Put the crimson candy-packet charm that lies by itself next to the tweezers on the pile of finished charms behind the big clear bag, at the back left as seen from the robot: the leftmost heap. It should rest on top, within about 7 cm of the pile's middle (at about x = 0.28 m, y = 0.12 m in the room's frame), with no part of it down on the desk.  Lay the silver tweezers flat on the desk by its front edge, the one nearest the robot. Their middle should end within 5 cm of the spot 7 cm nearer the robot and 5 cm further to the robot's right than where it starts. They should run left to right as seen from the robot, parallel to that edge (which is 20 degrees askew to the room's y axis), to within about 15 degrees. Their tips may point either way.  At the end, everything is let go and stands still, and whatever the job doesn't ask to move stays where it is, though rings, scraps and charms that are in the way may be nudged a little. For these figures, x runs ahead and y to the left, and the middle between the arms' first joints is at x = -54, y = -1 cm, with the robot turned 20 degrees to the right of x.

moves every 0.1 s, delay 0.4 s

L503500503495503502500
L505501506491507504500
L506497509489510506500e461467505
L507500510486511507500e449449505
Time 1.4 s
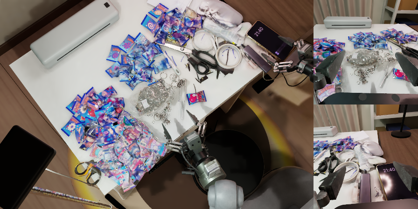C574 R592810388432532566569500572089e727815315 L509803323452526584586499550089e545814175

L507499511483513509500
L508501512481515510500
L506500513480515511500e450400524
L506502512479515511500e461393532
L506504512476517512500e471383540
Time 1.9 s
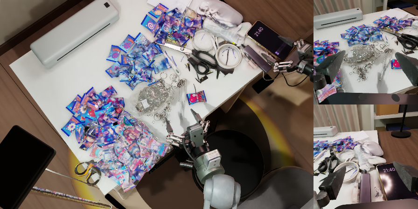C574 R592810388432532566569500572089e727815315 L513804327463540584593514534089e530799177

L502505510473518514500e483365550
L498506508470519516500e496359559
L491506505468519518500e512358565
L482504503468518520467e526367568
L477500504472516520467e537393566
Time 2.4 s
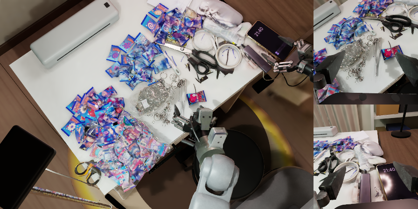C574 R592810388432532566569500572089e727815315 L520806333476557579595530507089e511765187

L482498509479513515476
L498508508480513510492
L501509510480514510500e540464560
L502509511480515510500e548466562
L498508511481515511500
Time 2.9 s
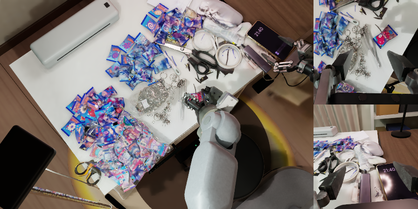C574 R592810388432532566569500572089e727815315 L526811339483585550579542455060e518712221

L499509511481514511500
L501511510481514510500
L502512510481514509500
L500511508483512508500
L501510508485511508500
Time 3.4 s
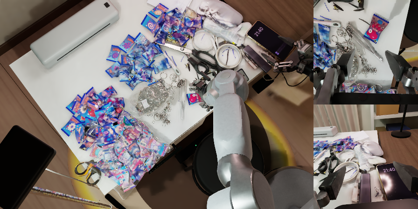C574 R592810388432532566569500572089e727815315 L529817343478595520554530422056e537698251

L504510507488509505500
L510511508490508502500
L506506505495504501500
L506504503
hold
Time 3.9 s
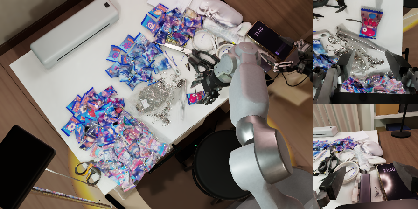C574 R592810388432532566569500572089e727815315 L529823345464593496530507405056e548705271

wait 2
L501508502500501500500
L502516503
L502521501
L502518501500501499500
L501514500
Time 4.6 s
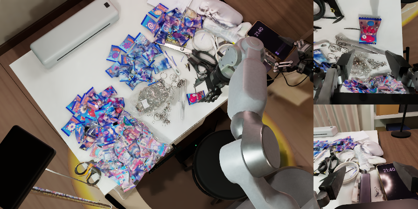C574 R592810388432532566569500572089e727815315 L531825347462592492525502403056e545714275

L500510500499501500500
L499509499e493512501
L501509500e493512500
L502509500
L501507500
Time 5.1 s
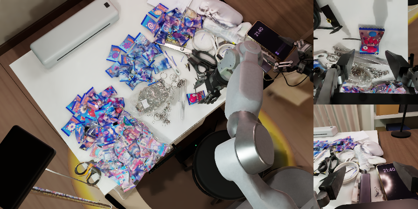C574 R592810388432532566569500572089e727815315 L531833348462592492523502403056e544719277

L500506500
L500506500
L500504500500500500468
L499502500500500500468e496504499
L499501500500500501477e496503499
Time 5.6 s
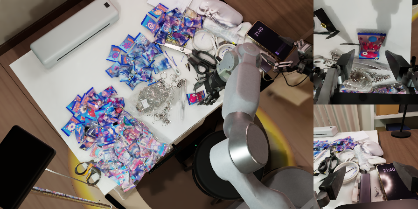C574 R592810388432532566569500572089e727815315 L531837348462592492523501403056e542723278

L501501499500500500486
L501501499500501500486
L501501499500501500486
hold
hold
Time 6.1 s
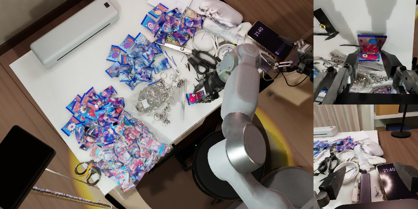C574 R592810388432532566569500572089e727815315 L531838348462592492523501403039e541725278

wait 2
L500498500
L500495500
L500486500
L500477500
L490466499501501499490
L481459497501502498490
L464464493502501498490
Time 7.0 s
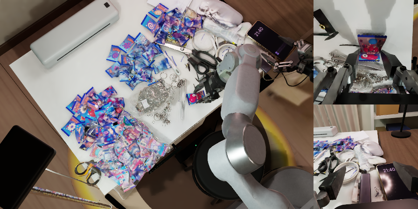C574 R592810388432532566569500572089e727815315 L531837347462592492522501403039e540724277

L455473490502502498490
L449481487501502498490
L448483487500502498490
L446487487500501498490
L444489487501501498490
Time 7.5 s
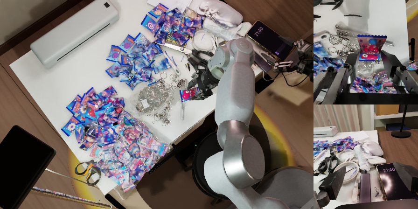C574 R592810388432532566569500572089e727815315 L522821345465593495519502402039e536716268

L444493486501501498490
L444496486501501498490
L444498487501501498490
L443498487501501498490
L443497486501501498490
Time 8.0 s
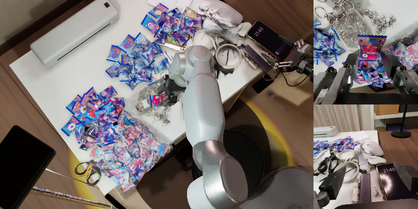C574 R592810388432532566569500572089e727815315 L495815338469595497514501401039e527715256

L442497486502501499490
L443501486502501499490
L444505485501500498490e497520510
L459517489e499521512
L472524493500499501490
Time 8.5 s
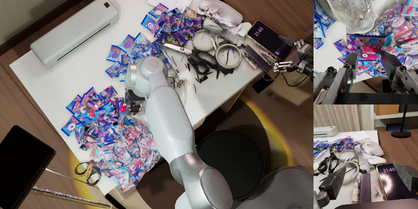C574 R592810388432532566569500572089e727815315 L468814331473596499509502400039e521721251

L489523497
L495516498
L498508500
L498506500
L498503500
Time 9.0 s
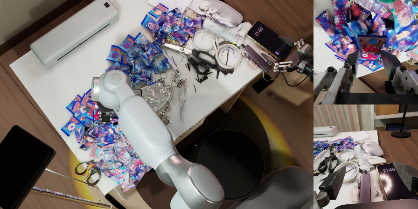C574 R592810388432532566569500572089e727815315 L449821326476597501507503400039e519730253

hold
hold
hold
L499500500500500500516
L500500500500500500516
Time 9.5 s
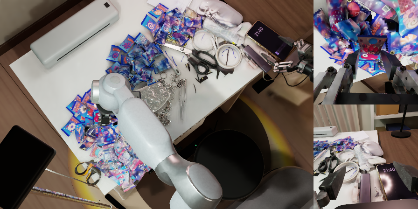C574 R592810388432532566569500572089e727815315 L449825326476597501507503400039e519733254

L500499500500500500512
hold
hold
hold
hold
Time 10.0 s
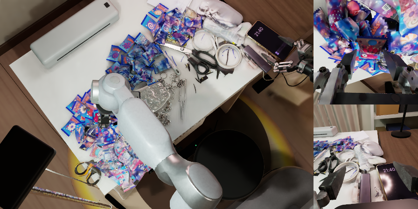C574 R592810388432532566569500572089e727815315 L448825326476597501507503400051e519733254

L500487500500499500500
L500474500500498500500
L508464505504489497500
L517461507507481495500
L531476510507478494500
L544491512507478493500
L551504511506478493500
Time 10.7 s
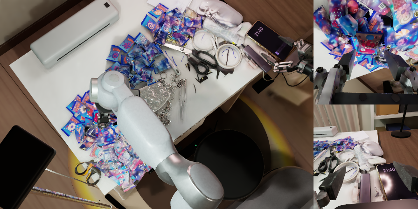C574 R592810388432532566569500572089e727815315 L449819325477597500512503401053e519731254

L551505511506478493500
L552505511506478493500e501485488
L551505511507478493500e500486487
L549505509506478494485
L549506508506478493485
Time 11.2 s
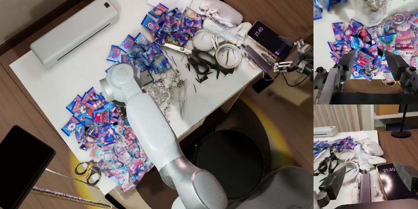C574 R592810388432532566569500572089e727815315 L467812330487599505553511416053e519724249

L552507510506479493489
L551509510506478493500
L546513506505478494500
L542517503505475495500e536457516
L537520500504476495500e525472511
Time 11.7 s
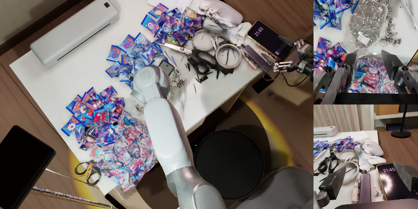C574 R592810388432532566569500572089e727815315 L492815337496599514585511449041e519718243

L534520499503479496500e515486507
L522515496501488498500
L515509498500494498500
L508503501500497499500e509494506
L504501501e509494506
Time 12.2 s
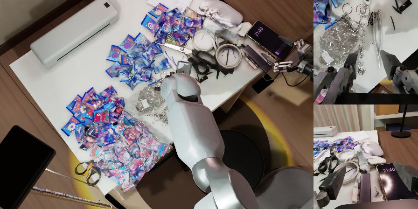C574 R592810388432532566569500572089e727815315 L515821343500597525599503488039e531703247

hold
hold
hold
hold
L499508499
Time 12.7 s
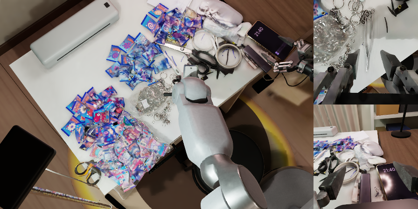C574 R592810388432532566569500572089e727815315 L520824343499597526600502497039e533701250

L498517499
L499521498
L499519498e505503512
L499515499e508500512
L498511498
L499509499
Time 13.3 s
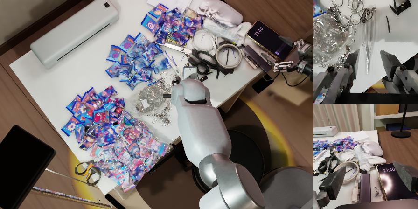C574 R592810388432532566569500572089e727815315 L520828343499596526600501497039e533702251

L500508500
L499508500
L499507500
L499507500
L499506501
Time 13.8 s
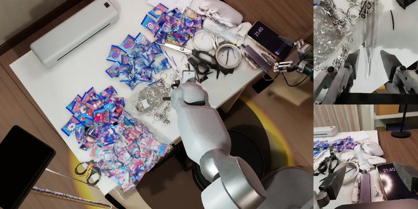C574 R592810388432532566569500572089e727815315 L520834342500597526600501497039e534704254

L499504501500500500461e504500505
L499502501500500500461e504499504
L498500500500500500473
L498499501500500500490
L498499501500500500490
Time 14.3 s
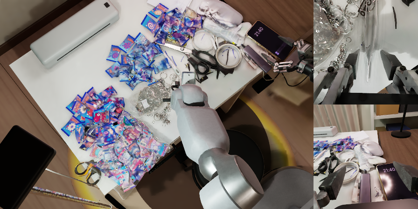C574 R592810388432532566569500572089e727815315 L520837342500597526600501497033e533705255

L498499500500500501490
hold
hold
hold
hold
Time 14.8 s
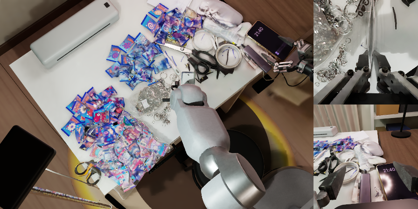C574 R592810388432532566569500572089e727815315 L520837342500597526600500497011e534705256

L500492500500502500490
L501484500500505500490
L503482501501510500490
L505484501501514500490
L510489500500515500490
L513492501500516500490
L516496500500517500490
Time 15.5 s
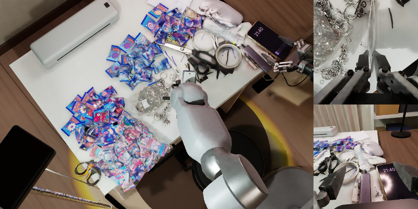C574 R592810388432532566569500572089e727815315 L520834342501597526600501491011e535703255

L516498500501517500490
L518500500501517500490e495504498
L519500499500517499490e493506498
L521502500500517498490
L519503500500516500490
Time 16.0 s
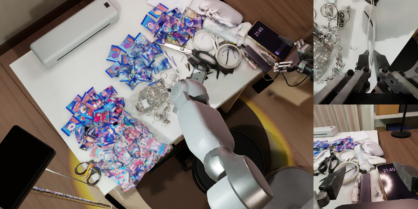C574 R592810388432532566569500572089e727815315 L526830342509597524592501462011e537701255

L516507500500516500490e491512501
L513509500500515499490e486517500
L509508502500509498490
L505507502500506499490
L502507502500505500490
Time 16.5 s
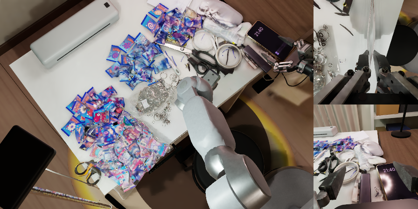C574 R592810388432532566569500572089e727815315 L535830341515597520576502435011e536702255

L501508501500504500490e489513498
L500508501500504500490e487515496
L502505501
L502504502
L501505501
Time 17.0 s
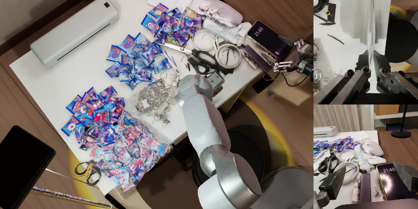C574 R592810388432532566569500572089e727815315 L538834341519597517565501424011e532707256

L500505501e492509496
L500502501e493508496
L502500501
hold
hold
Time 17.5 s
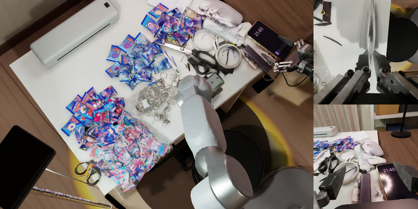C574 R592810388432532566569500572089e727815315 L539837341520597517563501422011e529711256

L500500501500501500528
L500500501500501500528
L500500501501500500523
L501500500500500500508
hold
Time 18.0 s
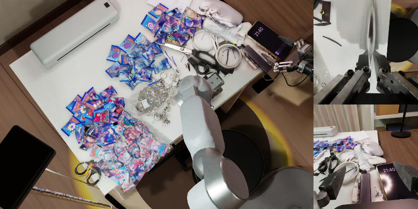C574 R592810388432532566569500572089e727815315 L539838341520597517563501422013e528713255

hold
hold
hold
L500496501
L500492501
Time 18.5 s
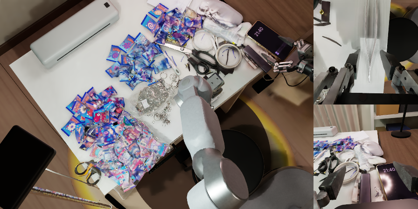C574 R592810388432532566569500572089e727815315 L539838341520597517562501422037e528713254

L499482501
L499474501e497493487
L500464502e497490483
L501459502
L501462502
L499467501
L499482501
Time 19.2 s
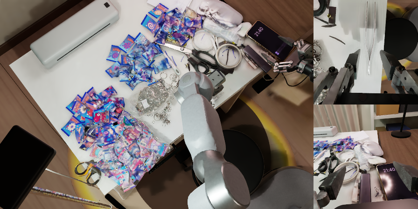C574 R592810388432532566569500572089e727815315 L538830341519597516562500422037e528710252

L498494502
hold
hold
hold
hold
